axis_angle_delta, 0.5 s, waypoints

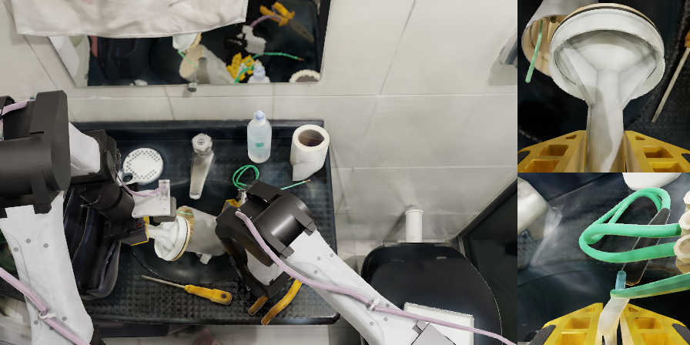R 395 43 -8, 88 16 -44, -1 -93 -36, 10. L 303 223 91, -9 -29 -95, -99 -11 12, 23. Camera -47 -2 1027, 45 0 -89, -1 -100 0

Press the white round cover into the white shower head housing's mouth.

right position: 0.0 0.0 0.0; rotation: 0.86 0.22 -0.46 0.1; gripper: 0.0
left position: 3.7 0.0 -4.0; rotation: -0.33 0.71 -0.62 6.3; gripper: 0.0
